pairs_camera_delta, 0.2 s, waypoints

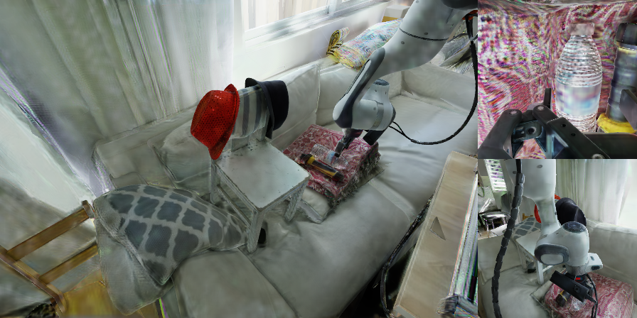R 456 -34 1025, -2 66 75, -71 52 -48, 72. Camera 884, -7 -72 -69

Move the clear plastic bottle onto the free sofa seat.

position x=+2 y=+24 z=+28 rotation rx=-0.1 ry=+0.1 rz=-0.1 grip=+1
